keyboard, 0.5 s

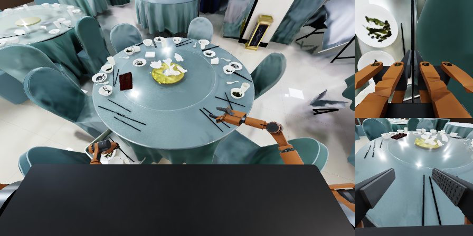R 243 646 462, -62 49 62, 70 -2 71, 71. L -486 974 334, -5 93 35, 64 -24 73, 5. Base. Camera 823, 1 84 54, 100 -1 0

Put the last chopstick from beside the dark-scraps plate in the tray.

R> z2 L> d11 f74 w1 q4 x5
